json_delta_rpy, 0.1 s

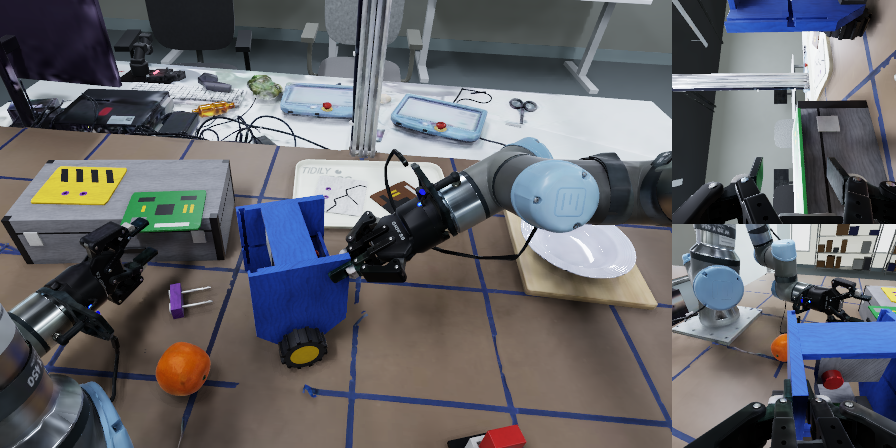R 406 35 179, -31 83 -46, 94 35 -1, 13. L 497 366 124, 92 -39 1, 2 1 -100, 65. Camera -30 24 642, 76 3 -65, 7 -100 4

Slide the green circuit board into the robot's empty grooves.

{"right": {"grip": 0.00}}
